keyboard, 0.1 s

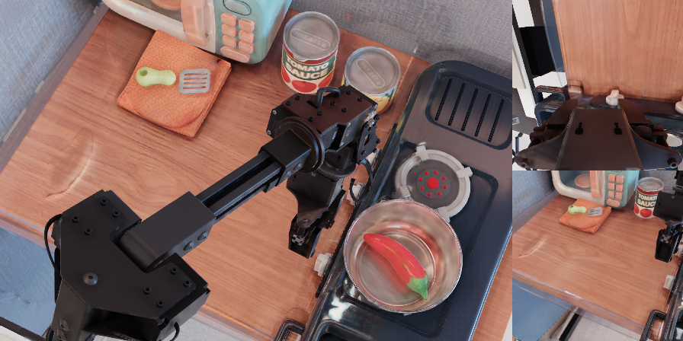R 57 759 261, -17 92 -36, 47 40 79, 41. Camera 854, 0 92 39, 100 0 0

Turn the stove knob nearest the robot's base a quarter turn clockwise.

> d1 f7 w1 k1 q1
